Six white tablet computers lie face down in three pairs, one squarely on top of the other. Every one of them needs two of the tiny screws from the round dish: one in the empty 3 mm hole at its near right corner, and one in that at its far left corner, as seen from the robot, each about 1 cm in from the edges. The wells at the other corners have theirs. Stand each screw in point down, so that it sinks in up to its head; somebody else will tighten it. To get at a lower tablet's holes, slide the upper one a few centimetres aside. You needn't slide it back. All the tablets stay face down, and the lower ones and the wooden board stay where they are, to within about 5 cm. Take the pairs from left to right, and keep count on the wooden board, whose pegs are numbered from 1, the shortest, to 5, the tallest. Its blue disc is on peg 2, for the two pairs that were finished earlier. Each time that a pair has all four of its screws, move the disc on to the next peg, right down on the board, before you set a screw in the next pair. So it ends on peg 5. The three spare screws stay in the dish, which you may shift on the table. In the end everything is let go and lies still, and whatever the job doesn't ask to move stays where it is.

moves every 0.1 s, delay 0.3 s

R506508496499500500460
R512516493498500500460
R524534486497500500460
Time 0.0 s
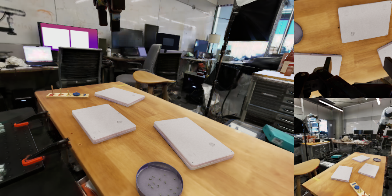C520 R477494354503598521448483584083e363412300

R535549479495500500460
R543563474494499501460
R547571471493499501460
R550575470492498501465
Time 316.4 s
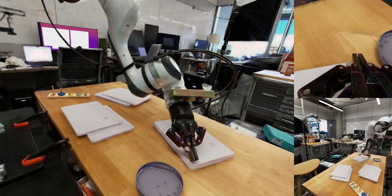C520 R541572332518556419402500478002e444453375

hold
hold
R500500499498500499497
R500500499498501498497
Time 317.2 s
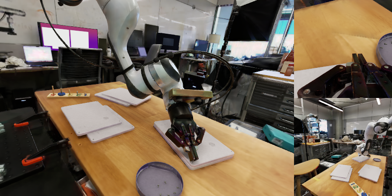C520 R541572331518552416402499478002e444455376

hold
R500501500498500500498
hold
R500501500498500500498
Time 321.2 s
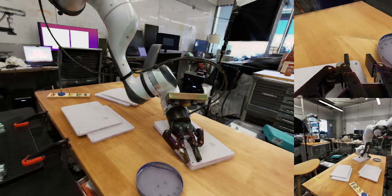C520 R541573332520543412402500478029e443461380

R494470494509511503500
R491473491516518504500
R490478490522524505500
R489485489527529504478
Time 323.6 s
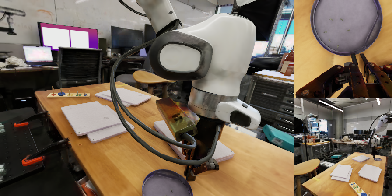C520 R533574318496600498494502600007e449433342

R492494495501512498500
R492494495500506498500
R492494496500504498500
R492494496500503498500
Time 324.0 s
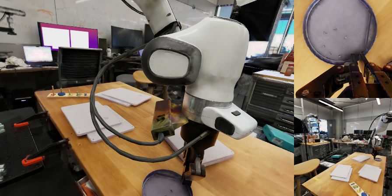C520 R532576317498600500515501599007e449433341

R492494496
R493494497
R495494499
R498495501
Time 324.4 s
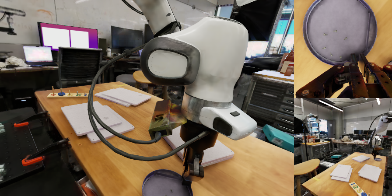C520 R531576316499600499519501598007e448432341

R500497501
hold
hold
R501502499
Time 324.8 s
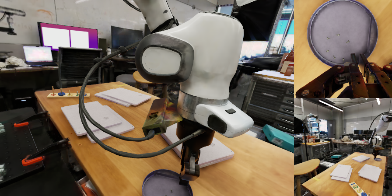C520 R530574316500600500520500598007e447431341

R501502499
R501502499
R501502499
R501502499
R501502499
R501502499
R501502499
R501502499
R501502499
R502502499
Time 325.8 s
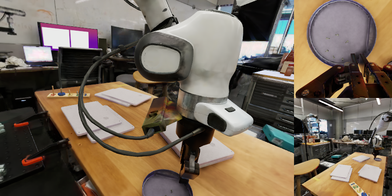C520 R530574316500600500520500598007e447431341

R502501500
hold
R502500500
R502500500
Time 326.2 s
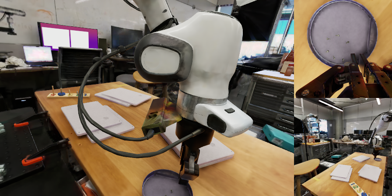C520 R530574315500600500520500598007e447431341

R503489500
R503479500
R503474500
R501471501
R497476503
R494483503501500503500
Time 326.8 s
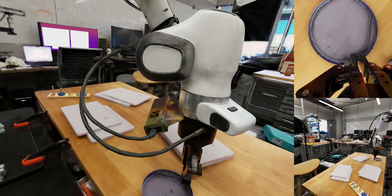C520 R531573315501600499520500598007e447430341

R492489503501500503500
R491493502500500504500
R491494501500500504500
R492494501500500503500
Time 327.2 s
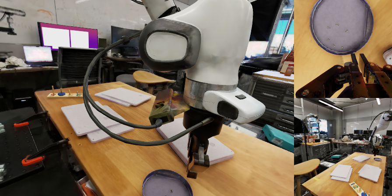C520 R533568315503600500520499598007e445428341

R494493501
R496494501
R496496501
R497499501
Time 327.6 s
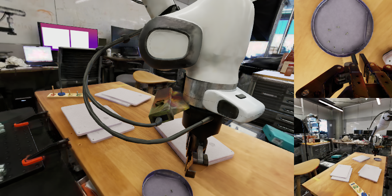C520 R532567315500600500519500598007e444428341

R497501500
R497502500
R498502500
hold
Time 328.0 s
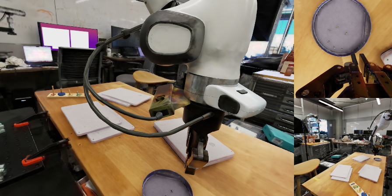C520 R532566315500600500520500598007e443427340

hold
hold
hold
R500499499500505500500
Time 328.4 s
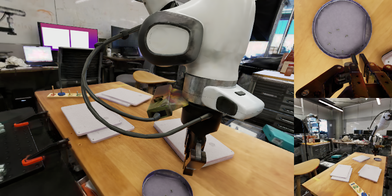C520 R531566315499600501520500598007e443427340

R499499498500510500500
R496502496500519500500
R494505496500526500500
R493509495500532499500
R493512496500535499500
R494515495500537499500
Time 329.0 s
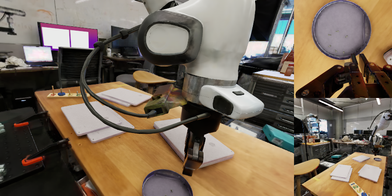C520 R530566314499600500534501594007e443427341

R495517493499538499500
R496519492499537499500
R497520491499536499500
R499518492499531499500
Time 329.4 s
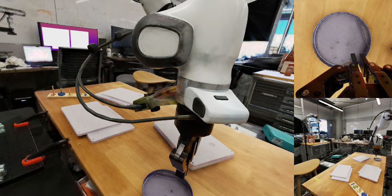C520 R526568314498600501565500576007e443427343

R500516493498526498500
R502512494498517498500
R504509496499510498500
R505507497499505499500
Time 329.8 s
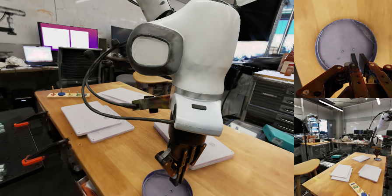C520 R524572312498600501586501551007e444429344

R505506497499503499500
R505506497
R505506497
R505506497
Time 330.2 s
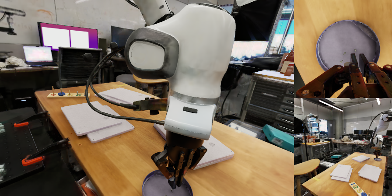C520 R524573312499600501590501544007e444429346

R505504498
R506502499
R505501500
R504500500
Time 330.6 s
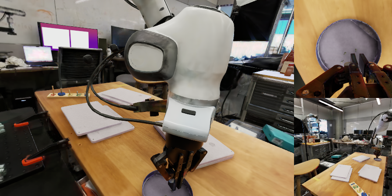C520 R524574311499600500590501543007e445430346

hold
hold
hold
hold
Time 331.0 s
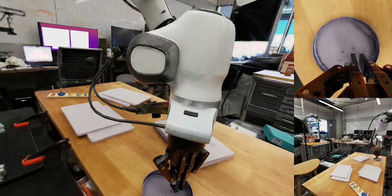C520 R525574311500600499590500543007e445431347

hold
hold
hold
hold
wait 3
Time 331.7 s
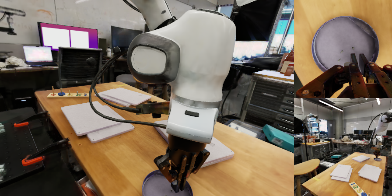C520 R525574311500600499590500543007e446431347

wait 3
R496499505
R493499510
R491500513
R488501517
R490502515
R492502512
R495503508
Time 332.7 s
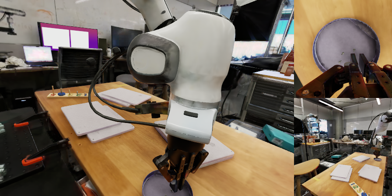C520 R524575312499600500590501543007e445431347

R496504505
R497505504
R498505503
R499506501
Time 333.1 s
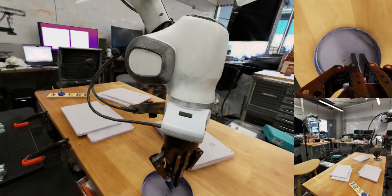C520 R523576315498600501590501544007e445431348

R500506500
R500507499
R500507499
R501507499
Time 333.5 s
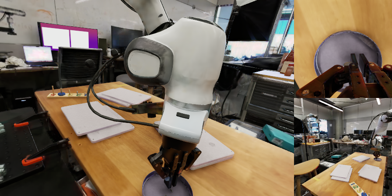C520 R522577316498600501590501543007e445432348

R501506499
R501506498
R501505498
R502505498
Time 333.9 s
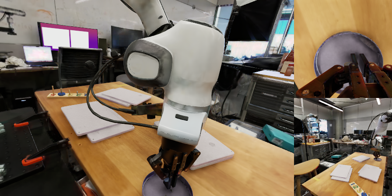C520 R522578316498600501590501543007e446432348

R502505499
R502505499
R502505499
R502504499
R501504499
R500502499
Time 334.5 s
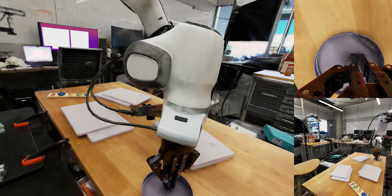C520 R522579316498600501590501543007e446432348

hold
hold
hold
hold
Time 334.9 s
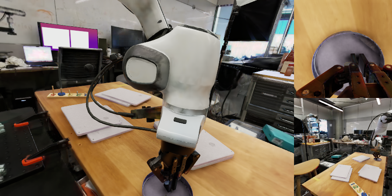C520 R522580315500600500590501543007e446433348

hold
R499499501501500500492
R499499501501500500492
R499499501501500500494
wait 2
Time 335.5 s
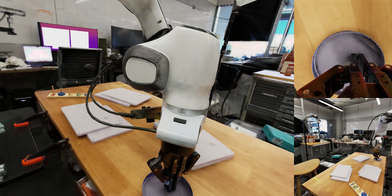C520 R522580315500600500590500543002e446433348

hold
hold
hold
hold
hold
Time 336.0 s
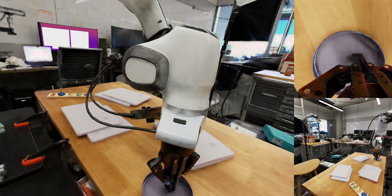C520 R522580315500600500590500543002e446433348

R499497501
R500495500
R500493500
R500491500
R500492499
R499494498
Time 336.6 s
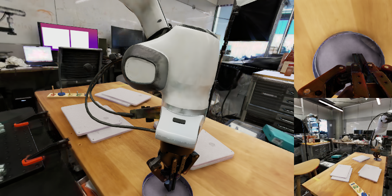C520 R522579316500600501590500543002e446432348

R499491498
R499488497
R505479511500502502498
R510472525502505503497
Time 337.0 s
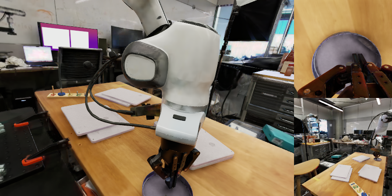C520 R523578316501600501590499543002e445431347

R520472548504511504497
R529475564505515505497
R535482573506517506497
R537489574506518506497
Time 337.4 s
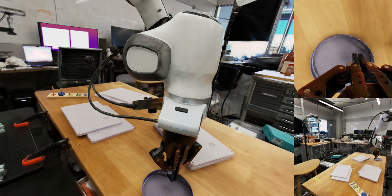C520 R525572322501600505592497540002e443429348

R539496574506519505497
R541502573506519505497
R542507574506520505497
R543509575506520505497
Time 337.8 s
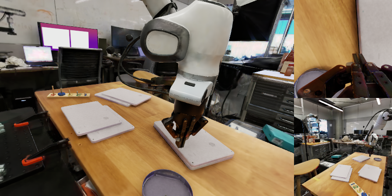C520 R532566343499599514596497527002e441429351

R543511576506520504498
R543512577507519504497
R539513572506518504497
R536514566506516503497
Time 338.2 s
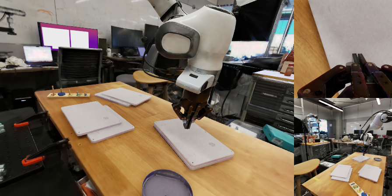C520 R544563368502597526600497506002e444435356

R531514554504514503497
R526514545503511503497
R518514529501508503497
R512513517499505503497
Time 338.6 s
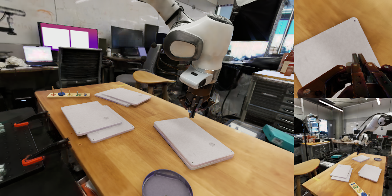C520 R554563388506594534600498490002e448441360

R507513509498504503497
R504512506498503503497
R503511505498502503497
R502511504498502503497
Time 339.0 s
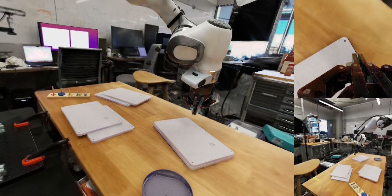C520 R558564394507593535599498485002e449446361

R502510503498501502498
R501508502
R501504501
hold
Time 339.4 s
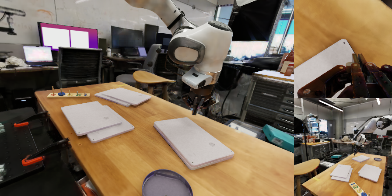C520 R558566395506593535599500484002e450447362

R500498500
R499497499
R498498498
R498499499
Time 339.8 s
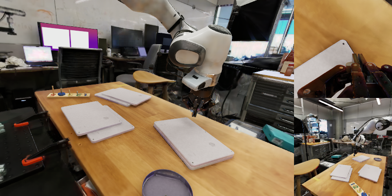C520 R559567396506594534599500484002e451449363

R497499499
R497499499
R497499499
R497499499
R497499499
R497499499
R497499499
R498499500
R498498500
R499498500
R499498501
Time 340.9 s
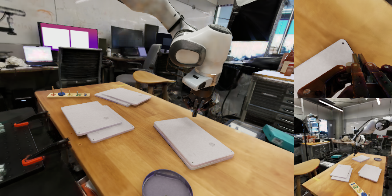C520 R559567395506594533599500483002e451449363

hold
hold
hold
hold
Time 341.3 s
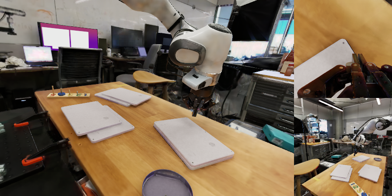C520 R558567396506594534599500483002e450449363

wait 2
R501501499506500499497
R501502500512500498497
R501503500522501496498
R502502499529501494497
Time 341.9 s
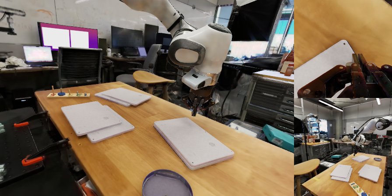C520 R558567396505594534599500484002e451448362

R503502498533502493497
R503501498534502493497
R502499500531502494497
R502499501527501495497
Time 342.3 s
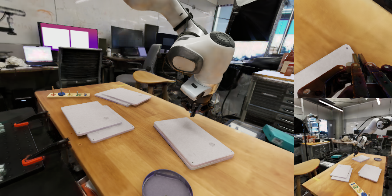C520 R557568397508582556599501485002e454448355

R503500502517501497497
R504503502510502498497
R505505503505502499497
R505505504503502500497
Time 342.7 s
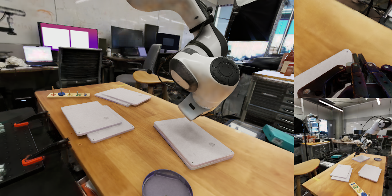C520 R557567396512563576599500485002e458448345

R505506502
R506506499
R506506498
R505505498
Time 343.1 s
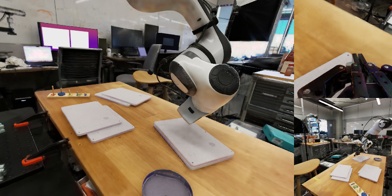C520 R556567397512561578599500485002e459449343

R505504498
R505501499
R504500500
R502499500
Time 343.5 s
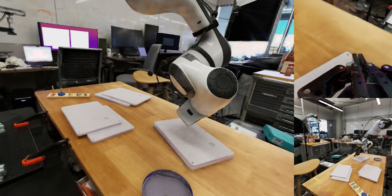C520 R557568397513560579599501483002e459450343

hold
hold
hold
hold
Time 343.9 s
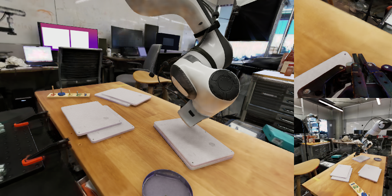C520 R558568397513560579599500483002e460451343

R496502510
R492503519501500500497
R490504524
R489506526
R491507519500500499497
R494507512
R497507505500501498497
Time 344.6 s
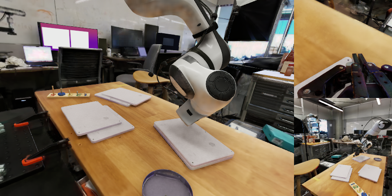C520 R556569402512558581599501484002e460451344

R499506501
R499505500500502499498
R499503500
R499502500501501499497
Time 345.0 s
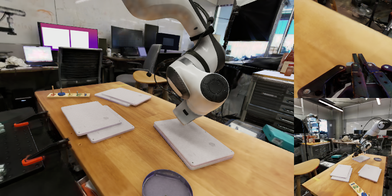C520 R555570405512557582599501485002e460452346

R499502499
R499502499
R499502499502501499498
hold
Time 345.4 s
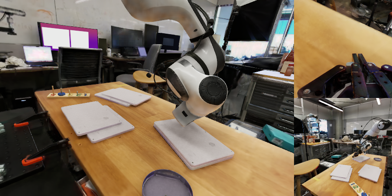C520 R555571405513556582599501484002e460453345

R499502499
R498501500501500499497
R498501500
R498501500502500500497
